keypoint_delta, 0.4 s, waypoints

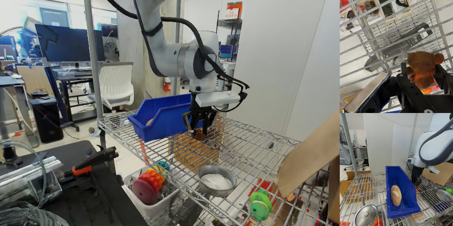R 119 297 580, 3 100 1, -94 3 -35, 43. Camera 333, 1 35 94, 100 -3 0

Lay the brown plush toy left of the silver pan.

R489477410458503473529499518
